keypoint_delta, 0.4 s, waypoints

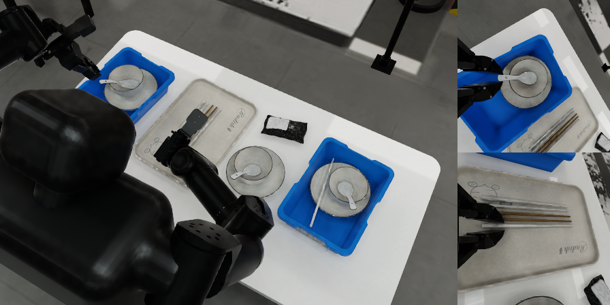R -132 1252 761, 4 87 50, 80 27 -54, 13. L -418 1145 982, 39 91 16, 37 0 -93, 13. Camera 1285, 0 86 52, 100 0 0

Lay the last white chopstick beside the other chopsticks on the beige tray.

R598393429503502498514499497 L500500500502500496498500504
